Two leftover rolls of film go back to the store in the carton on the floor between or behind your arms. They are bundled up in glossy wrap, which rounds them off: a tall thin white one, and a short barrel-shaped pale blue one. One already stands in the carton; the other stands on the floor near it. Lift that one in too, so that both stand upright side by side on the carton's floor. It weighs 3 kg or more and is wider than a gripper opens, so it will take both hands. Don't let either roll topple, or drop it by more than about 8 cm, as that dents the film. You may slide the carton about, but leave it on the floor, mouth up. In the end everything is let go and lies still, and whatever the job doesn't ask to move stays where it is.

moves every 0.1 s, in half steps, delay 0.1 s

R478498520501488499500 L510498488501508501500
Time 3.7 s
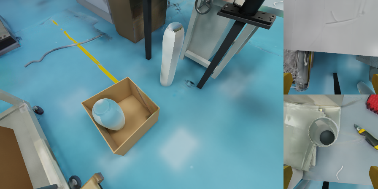C561 R661503436531588537578499438094 L534504539529588538578501438094

R457496539503476497500 L521498475503518500500
R425492560506460497500 L532496457506528500500
R405488568507452496500 L538494444507538502500
R375484571510440496500 L543488428510548499500
R354482569513434496500 L542488418511554498500
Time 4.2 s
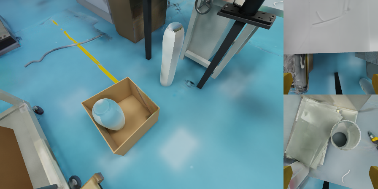C561 R649503447522587543590498457094 L539504533533588535569503427094

R335482557514426498500 L539490410511558498500
R325482543514424501500 L540492404511562498500
R319484522514422503500 L535492400512564495500
R317486508513422505500 L530494399512564495500
R317496486508422506500 L523492398512566492500
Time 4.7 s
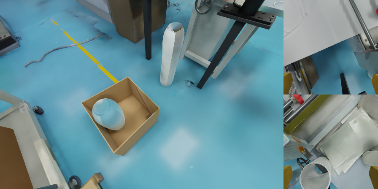C561 R614501458497584554600498509094 L548503516545585526536509407094

R319502471505420506500 L520492398512566492500
R325518451497422506500 L516492399510568491500
R331526437491424505500 L513492399512570489500
R342544425486428502500 L507494398510570488500
R349558418479430498500 L506496400511570485500
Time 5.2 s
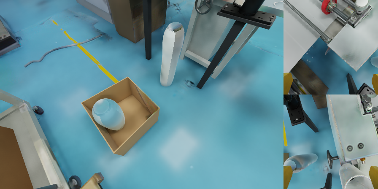C561 R577504451467584542580501561094 L552502497556582510494516401094

R361580413472436490500 L504498401508570485500
R368592412470440485500 L503500402506570486500
R381604408470446479500 L504506404505570487500
R389610406470450473500 L506510403502570487500
R399616405474454469500 L504518398500570489500
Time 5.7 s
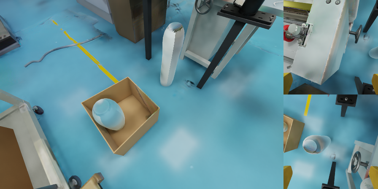C561 R548521434465593508544508589094 L554503479561578487453523414094

R404620407479456471500 L505522395498570491500
R409624407486460472500 L503532391495570494500
R415626407491462473500 L506540388492570497500
R420628407497464476500 L502556387491568502500
R423628407501466477500 L498564388491566505500
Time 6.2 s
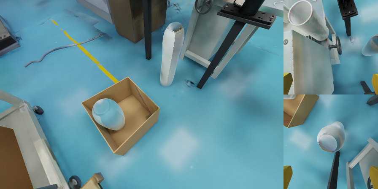C561 R526547414486598489514513598094 L557510459552576461422524442094

R432630405502468482500 L492576393490562509500
R433628404505468485500 L487578400491558511500
R436624401506468492466 L483586410491552514500
R438622397507468496466 L479590418491548514500
R442618393507470502485 L476596430492544515500
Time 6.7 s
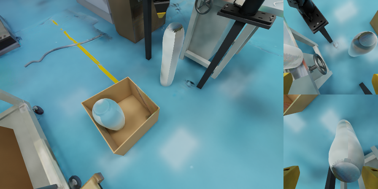C561 R512576393501599489490511599068 L558528439528578445405516473094

R447618389507470505500 L474598437492540515500
R454618385505472506500 L473600446492536515500
R460618382504472507500 L469600455492532515500
R467618378502472511500 L468600462492530515500
R471616374501472513500 L466600466492528515500
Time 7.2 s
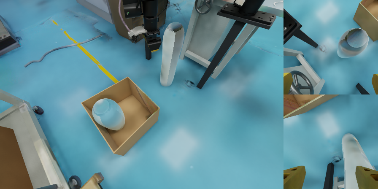C561 R502603369499600492467507594061 L556551429508580441400505493094

R483614369499472514500 L463596472491526514500
R487614365498472518500 L460592474491524511500
R497612364496472520500 L460586477488524508500
R507610363495472518500 L458582478487524507500
R517604368495474518500 L457572483487524507500
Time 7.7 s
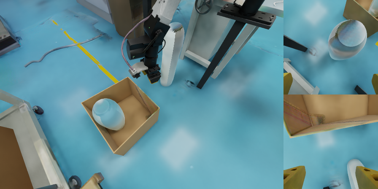C561 R499628341488599489446503584061 L552573425496579439400500506094

R522598374492474518500 L455564484486522505500
R527584391491478517500 L458552487484520504500
R528572406492482515500 L459544488486518505500
R526558425494486511500 L461532490486516505500
R523546436494488511500 L465524489487516504500
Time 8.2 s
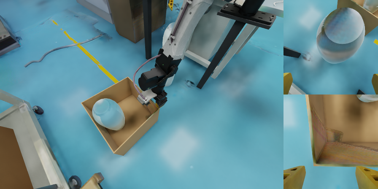C561 R505648316479596479430501572061 L546587424489576436401499515094

R512528459495494507500 L472510490489512502500
R504514478 L481502491490510504500
R495506488 L486496491491508502500
R493502490 L488494490491508502500
R496504493 L489492491491506502500
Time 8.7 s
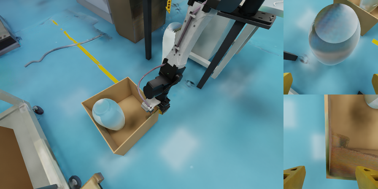C561 R507651312478595477428500569061 L544590424487576436402499518094

R498506491 L489492491491506502500
R499506493 L490494493493506501500
R502504496 L492496494496504501500
R502502496 L494500497
R502500496
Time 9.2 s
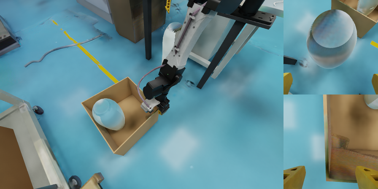C561 R506651311477595477429500570061 L543589423485573434402499521094

hold
hold
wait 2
R501518499
R503536494
R504562496
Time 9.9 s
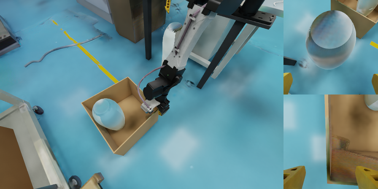C561 R506653310476594476429500570061 L543589422485573433402499521094

R506578500
R504572502501502499460
R503560503501502499460
R499534499500502500462
R500520500500500500479
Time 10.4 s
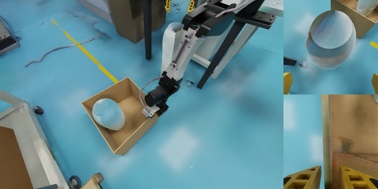C561 R507667310476594476429500570013 L543589422485573433402499521094

R503512506
R501512507500506497500
R519530523505506493500
R538546538508506488496
R562566562514506482496
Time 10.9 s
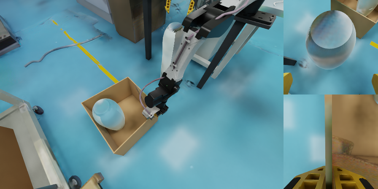C561 R507667309476594477427499569005 L543589422485573433402499521094

R587584583519506477496
R614596607524504470496
R639608631528504466496
R661608649530500462496
R684610668534498458496
R703606680537494455496
R500500500500500500496
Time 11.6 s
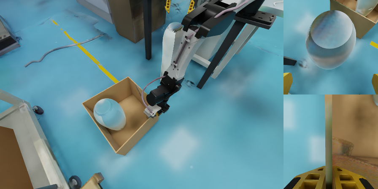C561 R508667311475593475426498567005 L543589422485573433402499521094

R500500500
R492508494
R490508495
R492506497
R492506497
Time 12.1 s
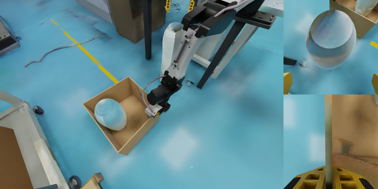C561 R510667312477594475425499566005 L543589423485573434402499521094

R492506497
R520524522503502494496
R549540547508500488496
R590556583512496481496
R629574620521494473497
R663580649527492464496
R500500500500500500496
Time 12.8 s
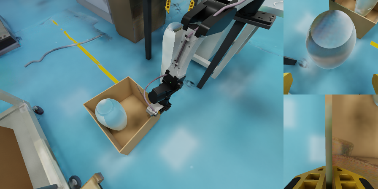C561 R511667313476593474424498564005 L543589423485573434402499521094

R500500500
R494502497
R494502497
R501506504500502497496
R508510512500500494496
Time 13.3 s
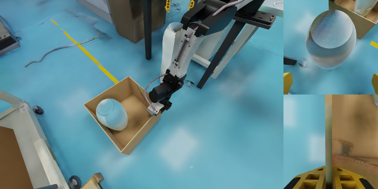C561 R512667314476594474423499564005 L543589423485573434402499521094

R516514518502500493496
R524518527503500492496
R532522535505498490496
R541526541506498489496
R550530549508498488496
R558532555511496485496
R567534561512496484496
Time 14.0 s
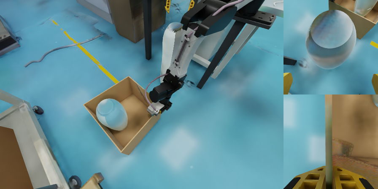C561 R512667314476593473423498564005 L543589423485573434402499521094

R576536568514494482496
R593544583515494478496
R603550595518494475496
R620554607521494473496
R632558618524494470496
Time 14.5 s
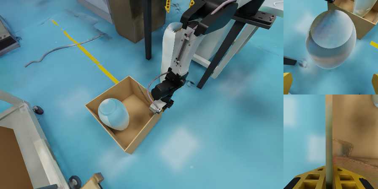C561 R515667317476593472420498561005 L543589423485573434402499521094

R654564635527494464496
R671570648530494462496
R691572661533494456496
R709574675537494452496
R727576688541494447496
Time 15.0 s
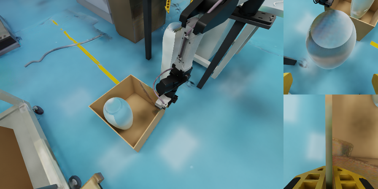C561 R522667323478593470417498555005 L543589423485573434402499521094

R743576700545494442496
R500500500500500500496
R500500500500500500496
R492502497
R496504498
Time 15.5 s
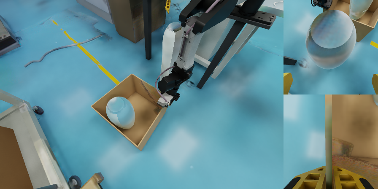C561 R524667325480593470415499553005 L543589423485573434402499521094

R496504498
R496504498
R496504498
R496504498
R512514519505502493496
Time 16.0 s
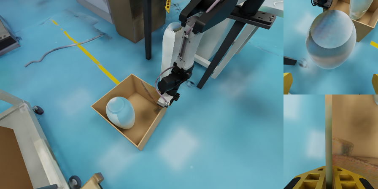C561 R524667325480594471415499553005 L543589423485573434402499521094

R528522537509500489496
R547530560515498484496
R566536581519496480496
R589540603525492474496
R606544625531490472496
R627544647535484468496
R646546665540480464496
R658544672544480459497
R500500500500500500496
R500500500500500500496
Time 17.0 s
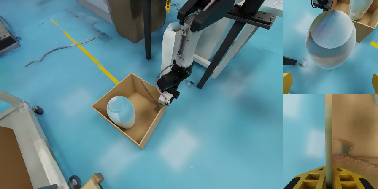C561 R525667329482594471414499550005 L543589423485573434402499521094

R504504502
R507504502
R507506502
R510504507503502494496
R515504513503500492496
R520504522505498490496
R524504529506496492496
R534504543510494491496
R544504554512490489496
R552502566515486489496
R564502582518482487496
R575504594522480485496
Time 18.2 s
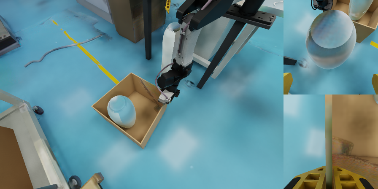C561 R526667332482594471412499548005 L543589423485573434402499521094

R584502594525478483496
R592502600528478480496
R599502608531476480496
R603500612533476480496
R608500615535474479496
